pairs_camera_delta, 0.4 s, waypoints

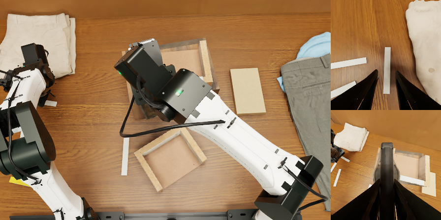R -37 -79 685, -17 -30 94, 95 -30 8, 26. L -438 -46 931, -53 22 82, 17 -92 35, 38. Camera 907, -1 -35 -94

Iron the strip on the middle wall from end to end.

R: position x=+26 y=-2 z=+1 rotation rx=-1.3 ry=+0.4 rz=-0.7 grip=-26 | L: position x=+0 y=+0 z=+0 rotation rx=+0.0 ry=-0.1 rz=+0.0 grip=-1
